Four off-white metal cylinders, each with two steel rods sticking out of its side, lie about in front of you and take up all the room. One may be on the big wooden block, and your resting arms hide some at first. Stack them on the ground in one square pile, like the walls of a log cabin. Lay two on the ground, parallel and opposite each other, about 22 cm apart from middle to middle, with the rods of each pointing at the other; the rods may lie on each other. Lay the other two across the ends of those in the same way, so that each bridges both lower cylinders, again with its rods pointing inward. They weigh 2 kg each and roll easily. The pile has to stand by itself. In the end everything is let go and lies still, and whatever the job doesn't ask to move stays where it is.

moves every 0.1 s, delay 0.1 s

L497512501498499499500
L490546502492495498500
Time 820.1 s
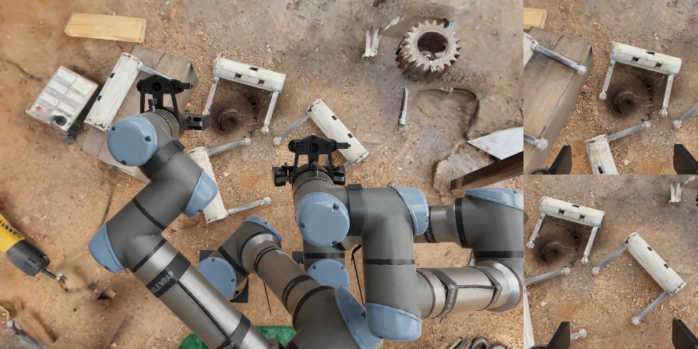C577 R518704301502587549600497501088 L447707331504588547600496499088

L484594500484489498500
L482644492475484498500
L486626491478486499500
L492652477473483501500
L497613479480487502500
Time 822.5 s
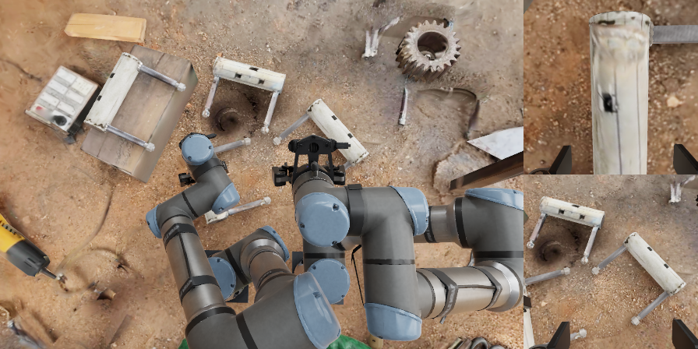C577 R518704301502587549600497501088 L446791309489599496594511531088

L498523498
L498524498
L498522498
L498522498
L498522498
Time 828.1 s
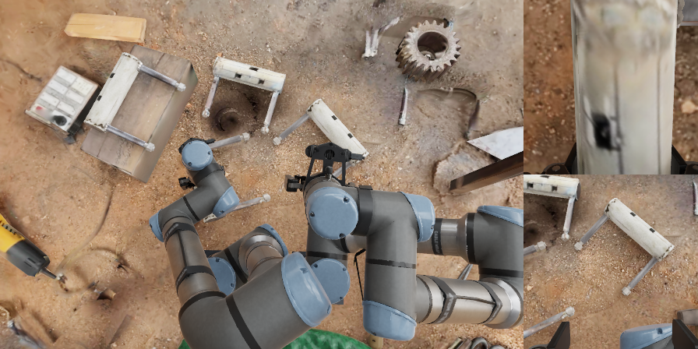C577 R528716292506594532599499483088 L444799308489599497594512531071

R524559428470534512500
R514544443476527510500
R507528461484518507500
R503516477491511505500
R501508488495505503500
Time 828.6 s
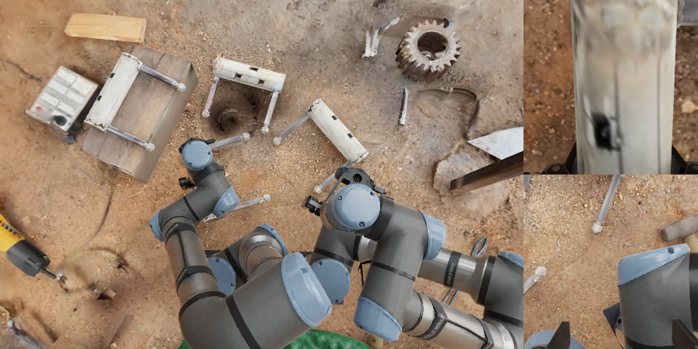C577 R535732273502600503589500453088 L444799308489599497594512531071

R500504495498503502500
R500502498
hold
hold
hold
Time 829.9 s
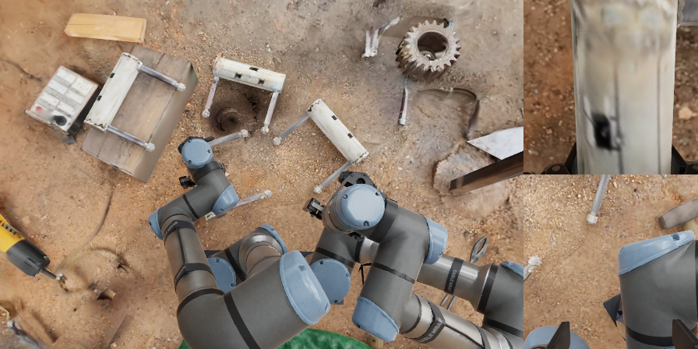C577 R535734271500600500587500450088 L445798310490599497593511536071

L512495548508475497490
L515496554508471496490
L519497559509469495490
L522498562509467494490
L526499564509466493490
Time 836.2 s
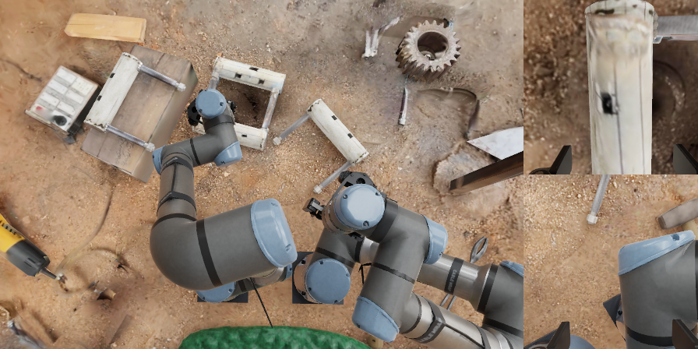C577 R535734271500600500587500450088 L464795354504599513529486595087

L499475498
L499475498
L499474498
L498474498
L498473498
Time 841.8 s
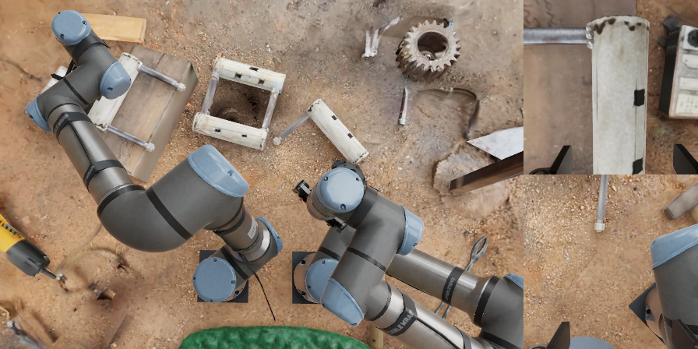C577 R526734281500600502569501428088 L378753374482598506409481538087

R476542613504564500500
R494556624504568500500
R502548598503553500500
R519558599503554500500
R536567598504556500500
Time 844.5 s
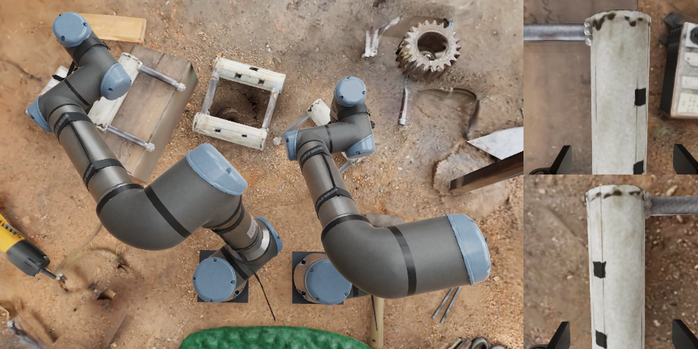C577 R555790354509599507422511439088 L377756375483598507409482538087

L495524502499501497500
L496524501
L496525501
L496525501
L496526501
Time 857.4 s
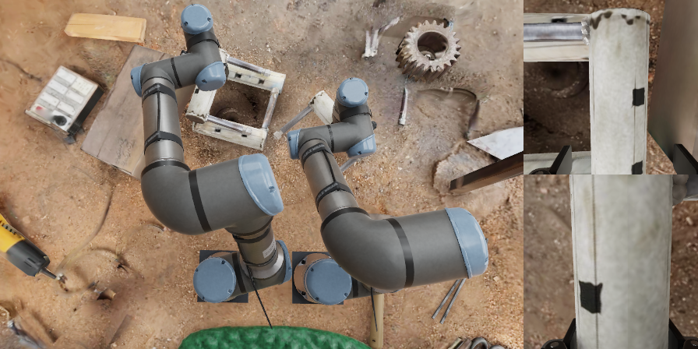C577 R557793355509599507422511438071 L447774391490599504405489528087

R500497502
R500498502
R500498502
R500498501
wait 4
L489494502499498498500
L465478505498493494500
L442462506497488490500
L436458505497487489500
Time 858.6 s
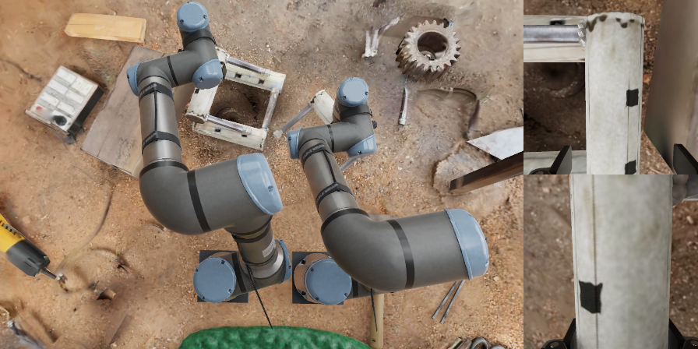C577 R557792355509599507422512438071 L444771391492600503404491526087

L448466503497489491500
L466478501498493494500
L481488500499496497500
L491495500
L496499500
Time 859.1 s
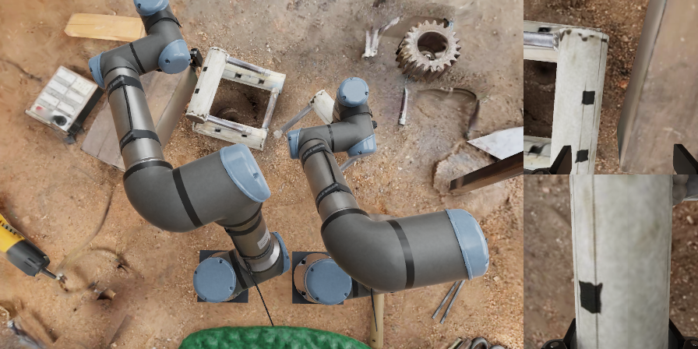C577 R557792355509599507422512438071 L430762392499600500401499516087

hold
hold
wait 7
R498500501500501500490
R494499504500504501490
R486498509500508502490
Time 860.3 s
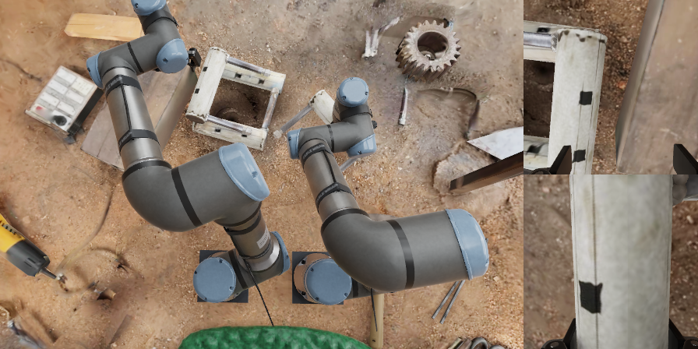C577 R557792355509599508422512438071 L429762392500600500401500516087

R477496514501512504490
R467495519501517506490
R457493523501521507490
R449491527501525508490
R441490529500528509490
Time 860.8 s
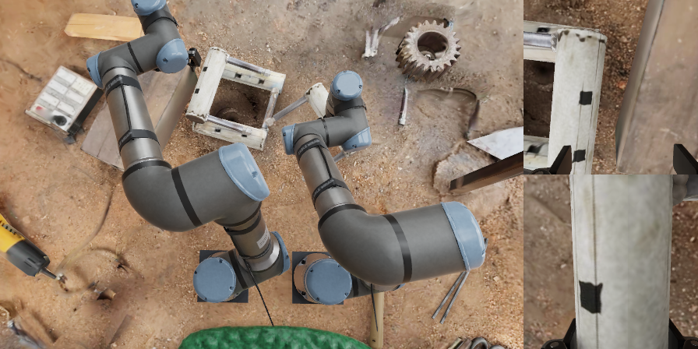C577 R549790360506600508414509450071 L429762392500600500401500516087

R435488530500531510490
R430488529499533511490
R426487528498534511490
R425487525497534511490
R425486523496534511490
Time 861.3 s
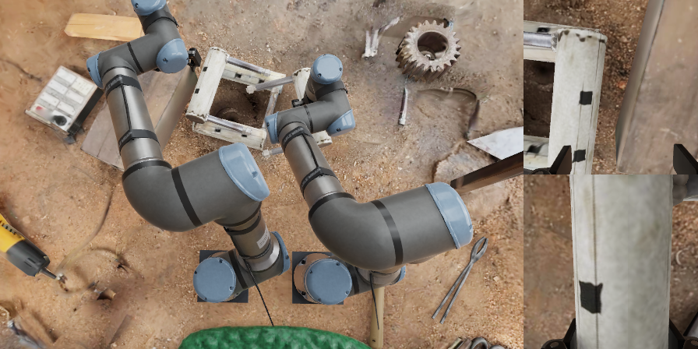C577 R530787369498600507402499480071 L429762392500600500401500516087

R427487520496533510490
R431487517495530509490
R437488514495527508490
R445490510495524507490
R455492508496519505490
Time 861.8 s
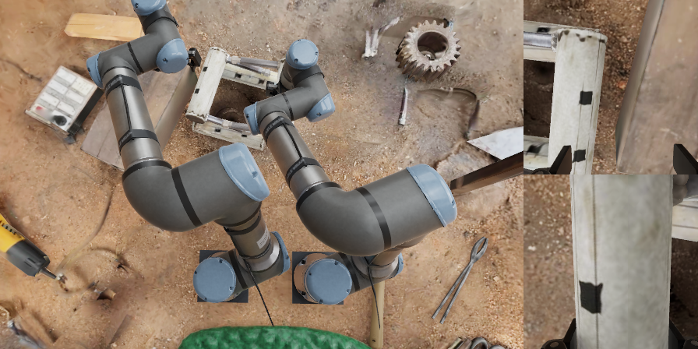C577 R509783375490599505401489513071 L429762392500600500401500516087

R467494505497514504490
R479497503498509502490
R488498501499505502490
R493499500
R497500500
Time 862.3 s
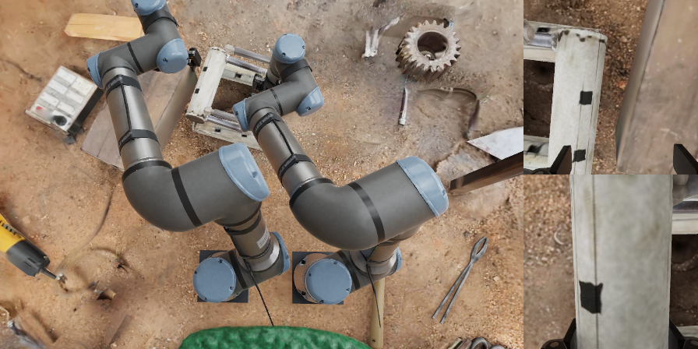C577 R500781376487599504405486527071 L429762392500600500401500516087

R498500500
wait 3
R499507500
R499513499
R499518499
R500521498
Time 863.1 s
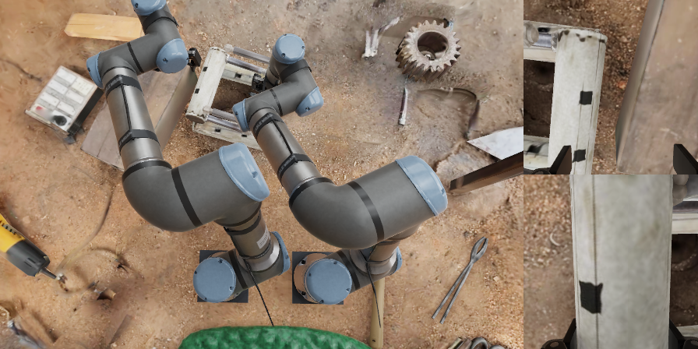C577 R499782376486599504405485528071 L429762392500600500401500516087

R500523498
R500524498
R500525499
R500524499
R500518499499500499517
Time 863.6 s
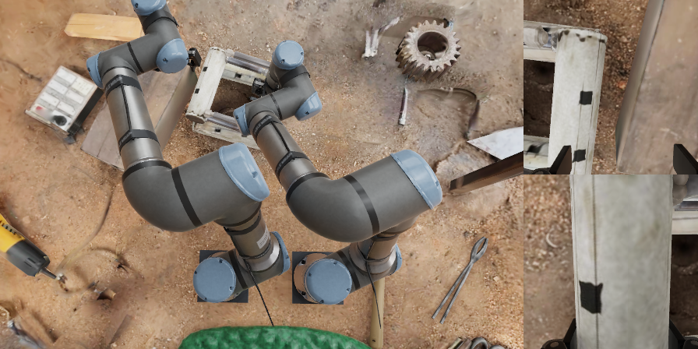C577 R499789376486599504405485528071 L429762392500600500401500516087

R500513499499500499517
R500507499500500499517
R501504499500500499517
R501502499500500500517
R502503498
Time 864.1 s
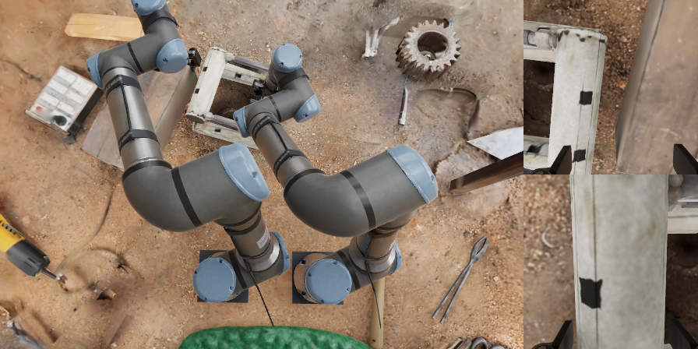C577 R498792376486599505405485528086 L429762392500600500401500516087

R502503498
R502503498
R502503498
R502503498
R502503498
R502503498
R501502498
R502495499
R502488499
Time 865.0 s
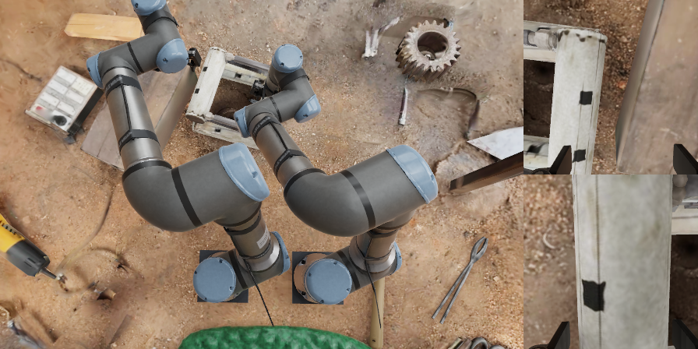C577 R499792376486599504405485528088 L429762392500600500401500516087

R502482500
R502476501
R502473501
R502472501
R502473501
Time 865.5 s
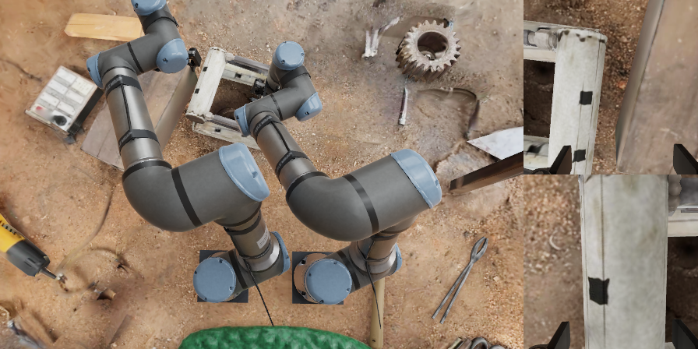C577 R500788375486599503405486528088 L429762392500600500401500516087

R502473501
R502473501
R502473500
R502472500
R503472500
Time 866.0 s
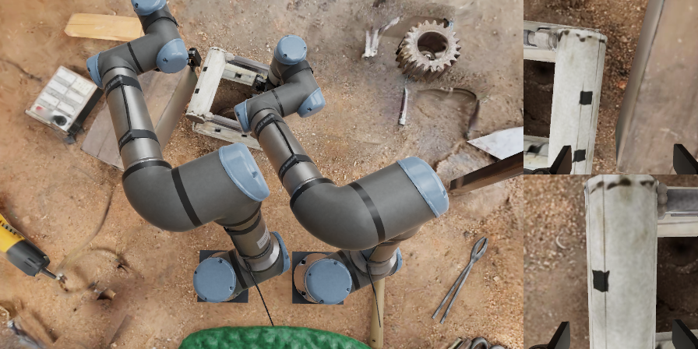C577 R500781375486599503405486528088 L429762392500600500401500516087

R503472501
R502473501
R501479501
R500485501
R500490501
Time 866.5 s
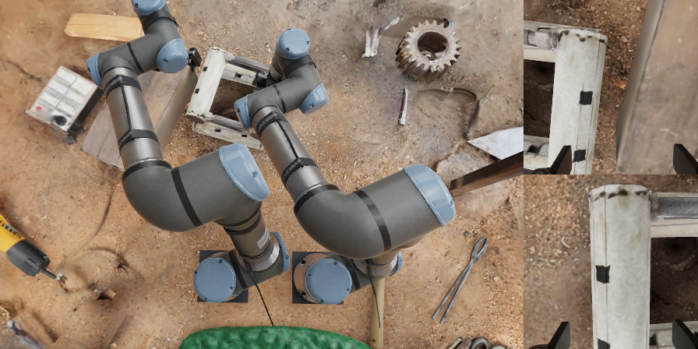C577 R501775375486599503405486528088 L429762392500600500401500516087

R499493501
R499495501
R499497501
hold
hold
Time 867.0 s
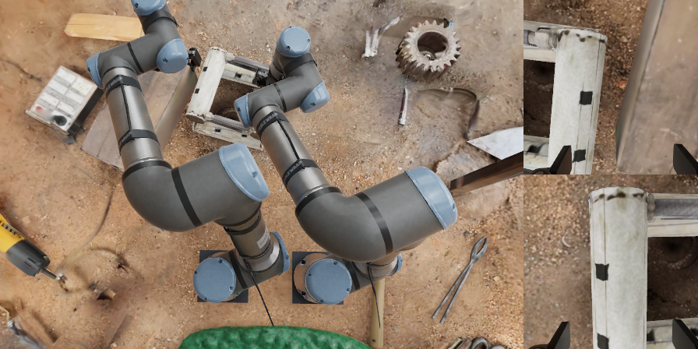C577 R501773375486599504405486528088 L429762392500600500401500516087

R499483502
R499449501
R500432500
R500439499
R500457499
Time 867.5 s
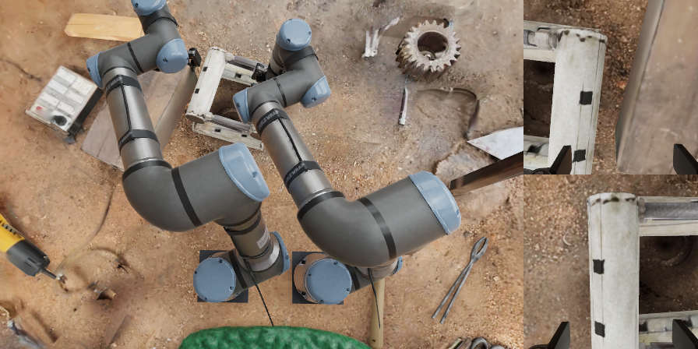C577 R501764375486599504405486528088 L429762392500600500401500516087

R500475499
R500488499
R500495499
R500498499
hold
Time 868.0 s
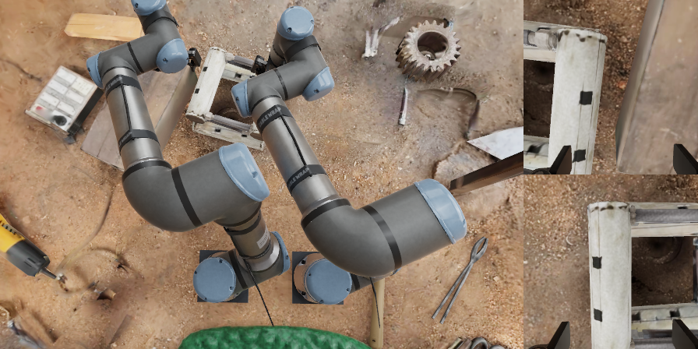C577 R501755375486599504405486528088 L429762392500600500401500516087

hold
hold
hold
hold
hold
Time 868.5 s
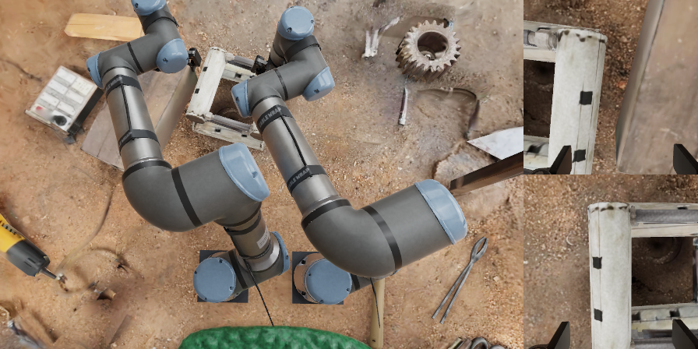C577 R501755375486599504405485528088 L429762392500600500401500516087

hold
hold
hold
hold
hold
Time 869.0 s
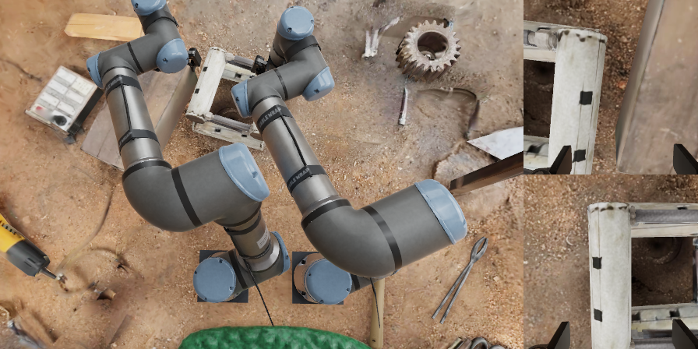C577 R501755375486599504405485528088 L429762392500600500401500516087

hold
hold
hold
hold
hold
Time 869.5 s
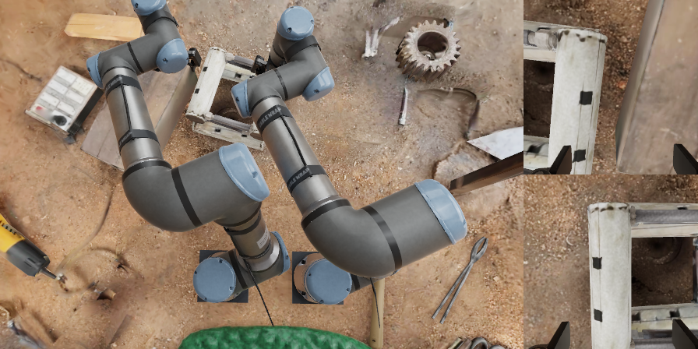C577 R501755375486599504405486528088 L429762392500600500401500516087

done
